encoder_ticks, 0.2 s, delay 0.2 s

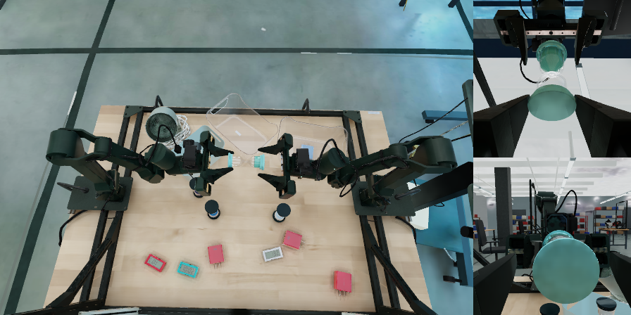R joints -4 88 27 76 -4 1, 28 -48 265, 2 97 25, 100 -2 0, 73. L joints 9 92 28 81 8 -2, 31 43 263, -2 -96 28, 100 -2 0, 46. Camera -262 24 935, 41 0 -91, 2 -100 1
2004,3048,2354,2910,1998,2058,73,2149,3099,2365,2967,2143,2023,46

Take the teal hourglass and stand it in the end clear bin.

2004,3066,2360,2930,1999,2056,70,2152,3103,2366,2977,2146,2021,0
